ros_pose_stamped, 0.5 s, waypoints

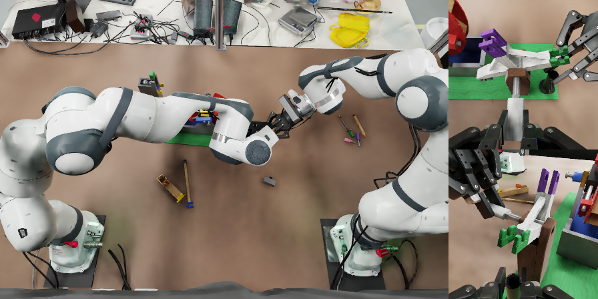R 382 -192 91, -35 75 -56, 91 42 0, 20. L 306 -119 133, 50 -4 -87, -7 -100 0, 22. Camera -186 -5 1092, 45 -1 -90, 1 -100 2
right_pose: {position: {x: 0.3820, y: -0.1918, z: 0.0911}, orientation: {x: -0.475, y: -0.743, z: -0.253, w: 0.397}}
right_gripper: {position: 0.0205}
left_pose: {position: {x: 0.3060, y: -0.1193, z: 0.1331}, orientation: {x: 0.966, y: -0.035, z: 0.257, w: 0.012}}
left_gripper: {position: 0.0216}

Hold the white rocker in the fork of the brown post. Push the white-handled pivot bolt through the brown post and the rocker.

right_pose: {position: {x: 0.3796, y: -0.1937, z: 0.0922}, orientation: {x: -0.476, y: -0.744, z: -0.252, w: 0.395}}
right_gripper: {position: 0.0001}
left_pose: {position: {x: 0.3321, y: -0.1213, z: 0.1310}, orientation: {x: 0.966, y: -0.038, z: 0.256, w: 0.011}}
left_gripper: {position: 0.0000}
